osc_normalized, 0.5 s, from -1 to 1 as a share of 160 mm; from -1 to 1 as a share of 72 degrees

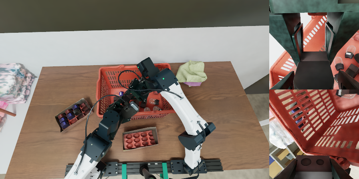R 327 79 309, 0 67 -75, -48 -66 -58, 36. L 295 94 315, 87 -34 -35, -49 -65 -58, 52. Camera 46 59 916, 46 -2 -89, -3 -100 0

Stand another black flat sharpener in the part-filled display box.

[-0.003, -0.002, 0.004, 0.000, 0.000, 0.000, 0.43, -0.002, -0.004, 0.004, 0.002, -0.003, -0.001, 0.48]
